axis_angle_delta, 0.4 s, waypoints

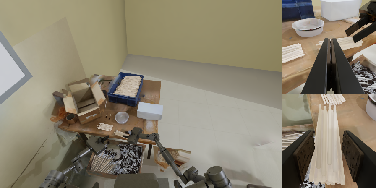R 513 110 43, 36 79 -50, 91 -42 -1, 34. L 461 261 96, 71 -66 -26, -68 -73 0, 0. Camera -118 -5 1234, 70 -3 -71, -3 -100 2

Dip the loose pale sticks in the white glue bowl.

right position: 0.0 0.0 -0.5; rotation: 0.06 -0.01 1.00 0.2; gripper: 3.3
left position: 0.0 0.0 0.0
